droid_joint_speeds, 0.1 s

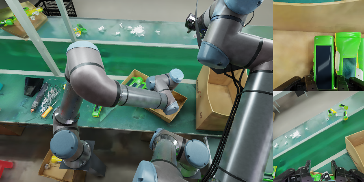R joints 69 -125 99 -103 -77 -165, 397 -249 553, 65 1 -76, -38 -87 -33, 49. L joints 23 -61 99 -120 -81 -36, 389 -162 33, 11 18 -98, 50 84 21, 40. Camera -176 -35 936, 57 3 -82, 7 -100 1

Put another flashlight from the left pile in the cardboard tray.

[0.00, 0.00, 0.00, 0.00, 0.00, 0.00, 0.44, 0.01, 0.01, 0.01, -0.02, 0.00, 0.01, 1.00]
